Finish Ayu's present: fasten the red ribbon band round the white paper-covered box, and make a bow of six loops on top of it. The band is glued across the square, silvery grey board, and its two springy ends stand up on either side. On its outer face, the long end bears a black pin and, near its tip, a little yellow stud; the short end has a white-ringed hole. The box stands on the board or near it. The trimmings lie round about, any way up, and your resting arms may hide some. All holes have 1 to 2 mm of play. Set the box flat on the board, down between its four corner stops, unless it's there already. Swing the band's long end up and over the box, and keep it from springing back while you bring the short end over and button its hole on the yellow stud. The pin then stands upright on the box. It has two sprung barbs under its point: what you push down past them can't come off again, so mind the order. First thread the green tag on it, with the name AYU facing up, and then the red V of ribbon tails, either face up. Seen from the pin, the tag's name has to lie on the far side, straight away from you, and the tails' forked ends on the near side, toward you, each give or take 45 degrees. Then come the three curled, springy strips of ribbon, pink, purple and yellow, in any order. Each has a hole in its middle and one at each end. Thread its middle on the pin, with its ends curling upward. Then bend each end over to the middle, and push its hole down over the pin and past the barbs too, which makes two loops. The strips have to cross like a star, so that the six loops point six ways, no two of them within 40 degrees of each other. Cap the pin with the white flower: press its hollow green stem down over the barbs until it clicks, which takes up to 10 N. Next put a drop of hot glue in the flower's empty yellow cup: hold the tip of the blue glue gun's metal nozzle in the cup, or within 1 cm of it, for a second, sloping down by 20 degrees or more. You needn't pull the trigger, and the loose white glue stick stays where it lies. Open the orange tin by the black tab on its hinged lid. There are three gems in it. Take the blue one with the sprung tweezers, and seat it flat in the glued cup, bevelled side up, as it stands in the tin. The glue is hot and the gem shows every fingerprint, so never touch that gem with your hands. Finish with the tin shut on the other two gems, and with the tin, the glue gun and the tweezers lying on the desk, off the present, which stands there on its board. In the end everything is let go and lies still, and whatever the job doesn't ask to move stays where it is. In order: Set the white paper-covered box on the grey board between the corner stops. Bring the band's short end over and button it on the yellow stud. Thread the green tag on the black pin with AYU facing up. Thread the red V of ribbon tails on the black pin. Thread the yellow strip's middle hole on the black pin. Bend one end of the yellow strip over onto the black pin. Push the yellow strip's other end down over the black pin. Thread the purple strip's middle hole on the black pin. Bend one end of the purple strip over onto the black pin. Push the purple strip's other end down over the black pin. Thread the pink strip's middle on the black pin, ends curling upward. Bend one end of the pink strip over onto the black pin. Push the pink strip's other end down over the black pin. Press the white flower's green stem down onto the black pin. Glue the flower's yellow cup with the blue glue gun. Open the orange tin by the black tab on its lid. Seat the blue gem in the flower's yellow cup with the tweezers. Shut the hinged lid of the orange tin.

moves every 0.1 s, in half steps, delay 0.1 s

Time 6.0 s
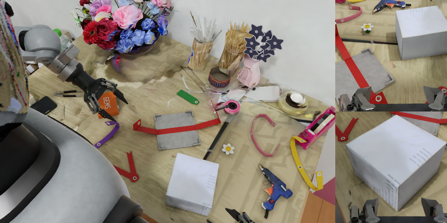C554 R530691296467571563589500546061e521613170 L462673368568566469457502410075e333589360

L523514487501510502500
L522512490501510502500
L517510493500508500500
L516510491498508501500
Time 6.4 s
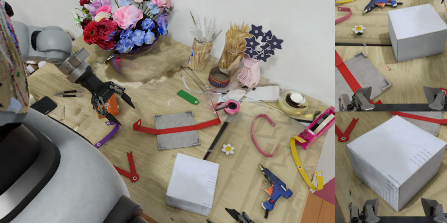C554 R530691296467571563589500546061e522613170 L467674366566566464450503413075e339588367

L519512489499508503500
L524512489501510502500
L522514490500510500500
L522514490500510500500
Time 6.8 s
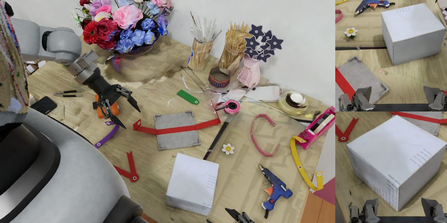C554 R530691296467571563589500546061e522613170 L471676364563567461445502416075e344587373

L522514490499510503500
L524512489499510503500e542486534
L517508493500508500500
L515510494503506501493
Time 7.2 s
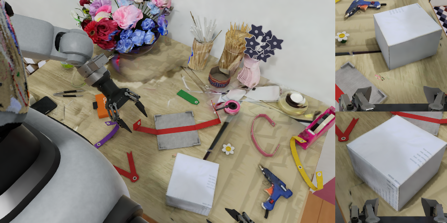C554 R530691296467571563589500546061e522613170 L475679361559567456439502421075e352586379

L519512494501508502493
L523512487501512502494
L523512492500510500500
L525512491500510500500
